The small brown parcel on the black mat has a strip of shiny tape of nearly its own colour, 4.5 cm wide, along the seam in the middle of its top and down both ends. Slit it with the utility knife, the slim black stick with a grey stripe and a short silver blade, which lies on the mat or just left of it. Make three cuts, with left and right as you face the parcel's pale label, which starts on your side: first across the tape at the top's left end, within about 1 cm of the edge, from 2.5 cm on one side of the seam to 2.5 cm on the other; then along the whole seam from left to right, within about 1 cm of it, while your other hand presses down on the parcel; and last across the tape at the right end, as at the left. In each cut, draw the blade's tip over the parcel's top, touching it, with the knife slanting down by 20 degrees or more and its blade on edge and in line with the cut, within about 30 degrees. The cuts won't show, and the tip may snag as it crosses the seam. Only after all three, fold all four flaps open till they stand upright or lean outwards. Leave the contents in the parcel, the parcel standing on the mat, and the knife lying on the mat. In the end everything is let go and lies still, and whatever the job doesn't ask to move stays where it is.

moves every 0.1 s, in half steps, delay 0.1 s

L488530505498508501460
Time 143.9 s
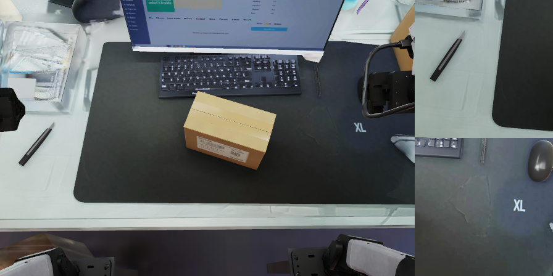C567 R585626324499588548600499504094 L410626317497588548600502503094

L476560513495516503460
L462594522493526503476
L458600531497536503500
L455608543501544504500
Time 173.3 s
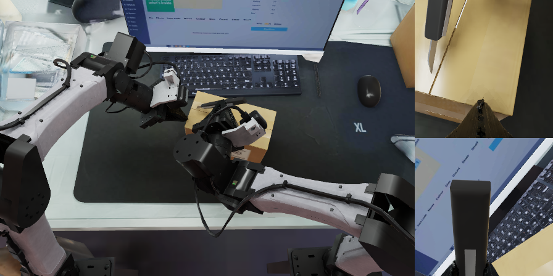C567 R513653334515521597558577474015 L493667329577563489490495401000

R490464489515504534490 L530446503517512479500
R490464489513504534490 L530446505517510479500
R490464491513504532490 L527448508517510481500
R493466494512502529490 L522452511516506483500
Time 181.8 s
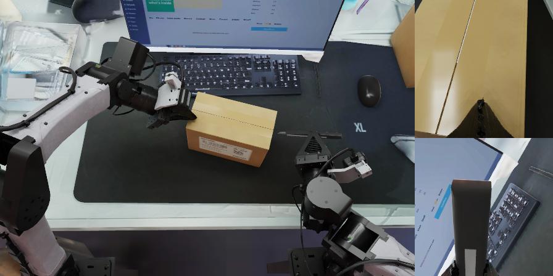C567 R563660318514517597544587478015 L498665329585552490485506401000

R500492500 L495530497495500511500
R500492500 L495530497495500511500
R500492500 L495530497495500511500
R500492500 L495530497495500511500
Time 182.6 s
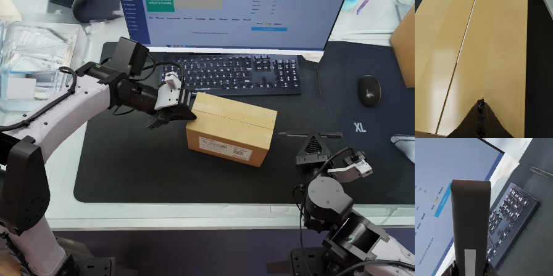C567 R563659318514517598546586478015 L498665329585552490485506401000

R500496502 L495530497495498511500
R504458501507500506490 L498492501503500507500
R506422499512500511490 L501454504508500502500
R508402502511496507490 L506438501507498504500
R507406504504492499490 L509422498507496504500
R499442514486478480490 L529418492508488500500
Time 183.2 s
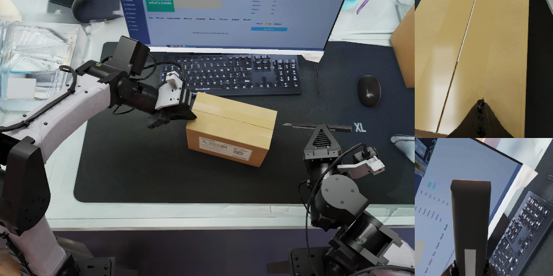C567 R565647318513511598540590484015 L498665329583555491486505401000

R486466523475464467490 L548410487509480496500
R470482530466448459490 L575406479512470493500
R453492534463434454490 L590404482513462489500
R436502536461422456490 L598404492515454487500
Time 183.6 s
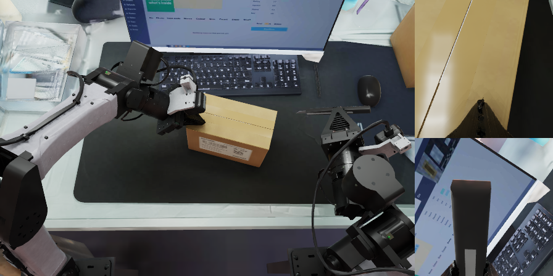C567 R568637322507517598552583482015 L505664325580560496495500400000

R428504534464414463490 L600402503516448483500
R421504529468406472490 L596406510514448483500
R417502522474400479490 L591408513515448481500
R412504514481394492490 L573424521515454481500
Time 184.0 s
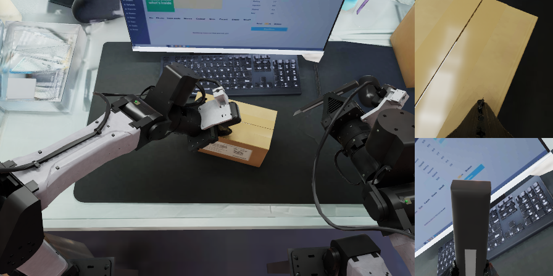C567 R564638331481539590571568485015 L520664320576564511514500401000

R412506506487390501490 L558444524514462483500
R417506495500390516490 L535448527514474483500
R420498489512392527490 L522446528514484483500
R429502477521400540490 L517444525514492483500
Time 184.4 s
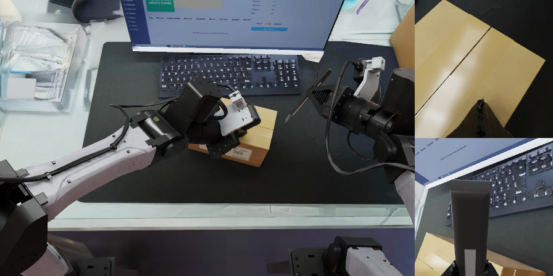C567 R556643336445549568572568510015 L527664320573564524531501405000

R437502471528410548490 L518444519514496485500
R450512468525430549490 L513458513511498488500
R459528466518444545490 L507472512508500494500
R470524468511462533490 L506474510508500494500
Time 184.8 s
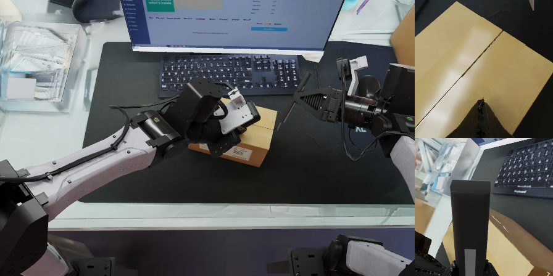C567 R549648334416532545550579536015 L526664322572564527534502406000

R480506479509476523490 L506474508506502493500
R487490485511484515490 L506472508506502493500
R489492487507488512490 L507472506506502493500
R491498486502490509490 L509470506506502493500
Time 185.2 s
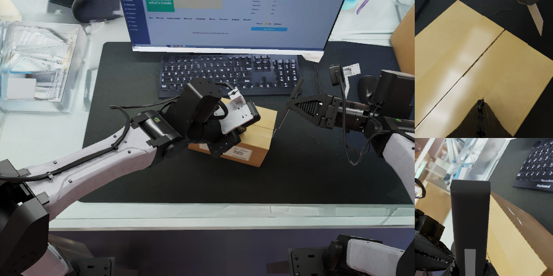C567 R547650333410523538539581544015 L526664322572564527534502406000

R491502486498492508490 L509470506506502491500
R493504488496492507490 L507470506506502491500
R496506491497496505490 L509470506506502493500
R497506495 L510472502506502493500
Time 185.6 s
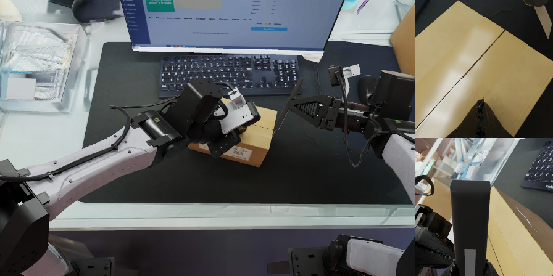C567 R547649331408520535535581546015 L527664322572564527534502406000

R499504498 L508474502506502493500
L507474504506502493500
L505476503505502495500
L504478501503502495500
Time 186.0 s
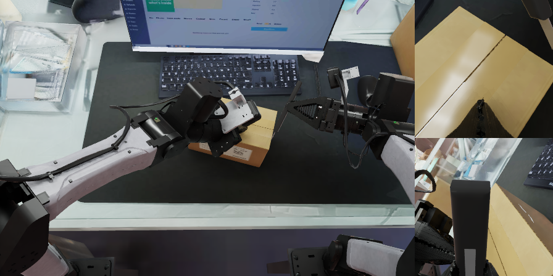C567 R546650331408519534534582547015 L527663322573563528534503406000

L504482499
L502486499
L500488498
L500488500
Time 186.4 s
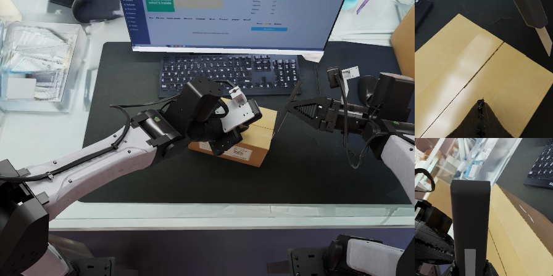C567 R546650331408519534534582546015 L528662322574562528534502406000

L498490500
L500492500
L498496500
hold
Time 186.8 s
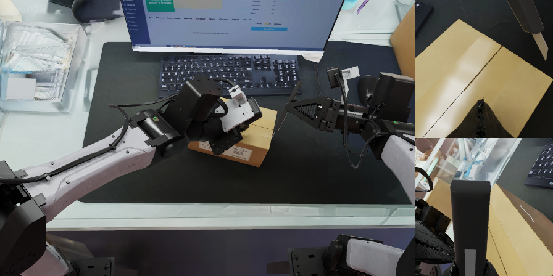C567 R546650331408519534534582546015 L528661322574561528533503406000

hold
hold
R498502501 L500512500
R493504503 L500522500
R496506501 L500536500
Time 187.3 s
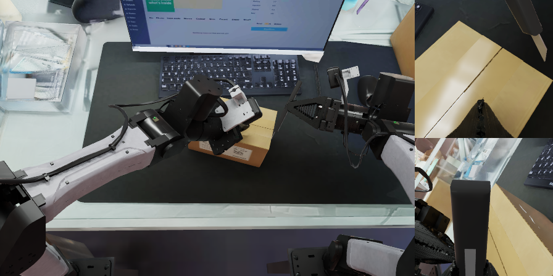C567 R546649331408519534534582546015 L528660322575560529533503406000

R496510501 L499552498
R496514499 L495566495497500505500
R496514499 L493574494494500509500
R496514499 L493568494494500509500
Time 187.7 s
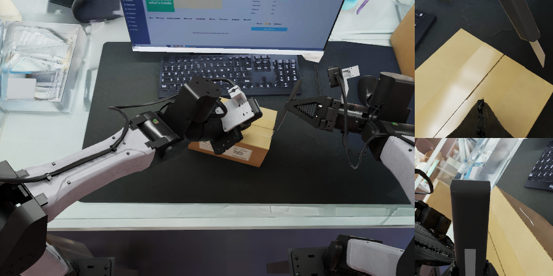C567 R546649331408518535534582547015 L528660323576557530534505406000

R496512499 L493564496494500509500
R498512500 L491564494491500510500
R498512500 L491564494491500510500
R498512500 L492564492491500512500
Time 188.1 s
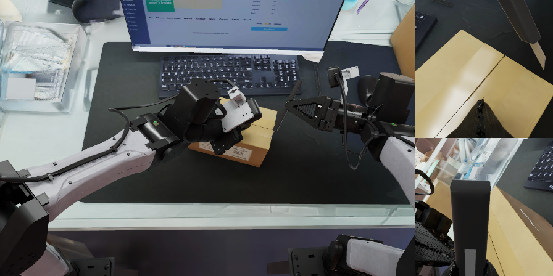C567 R546650331408518535534582547015 L529660323577556531534505406000

R498510500 L492564492491500512500
R498508500 L493560494491500512500
L493546496494500509500
L496524499
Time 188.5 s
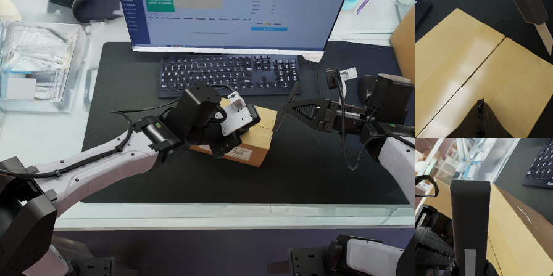C567 R546651331408519535534582546015 L528665323576559529533504406000

L495524497497500505500
L493524496496500507500
L493522496496500507500
L493522496494500507500
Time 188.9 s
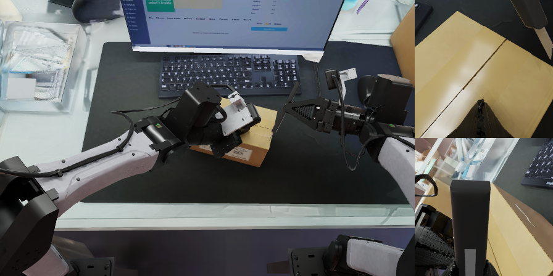C567 R546651331408519535535582546015 L529665323576558529533505406000

L493522494494500507500
L493522494494500507500
L493522494494500507500
L493520494494500507500
L493520494495500505500
L493520494495498505500
L493520494495498505500
L493520494495498505500
L493520496494498507500
L493520496494498507500
R500510498 L493520496494498507500
R501522496 L492520498495498505500
R501534496 L494518499495498505500
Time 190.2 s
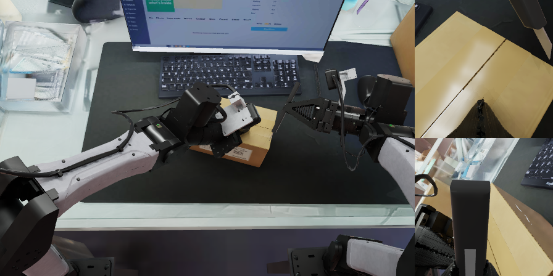C567 R546652331408519535535582546015 L529665323576558529533505406000

R500538498 L495518497495498505500
R503522505 L493520496495498505500
R504522507 L493520496495498505500
R508522516 L493520496494498507500
